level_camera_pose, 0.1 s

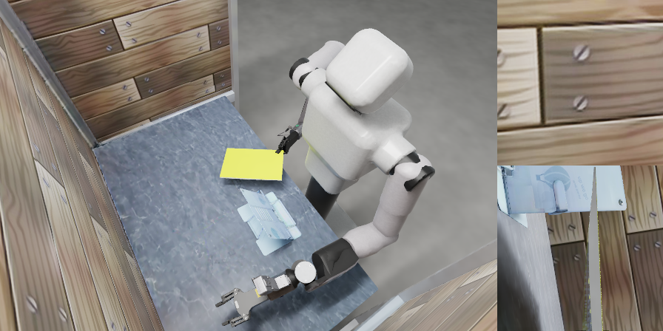R 124 1007 742, -63 -9 -77, -7 -98 17, 7. L -71 938 119, -89 27 -37, -39 -2 92, 44. Camera 1075, 0 83 56, 100 0 0
R531752436437491423493402517007 L482735280411527463461498592044

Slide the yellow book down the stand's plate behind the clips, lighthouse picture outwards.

R528749435439489422491403521000
